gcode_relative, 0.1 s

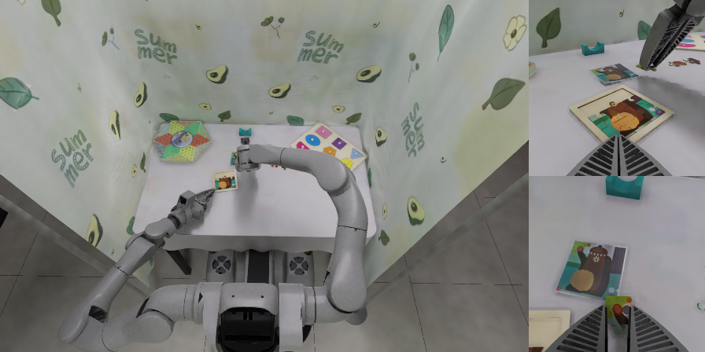R 644 55 43, 50 7 -86, 15 -99 1, 22. L 518 203 19, 78 -46 -42, -51 -86 0, 0. Camera -153 -44 1177, 55 2 -84, 2 -100 -1

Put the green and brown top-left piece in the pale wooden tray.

T1 G91 G1 X-8.7 Y24.7 Z0.1 A-0.2 B0.1 C0.5 S17.4
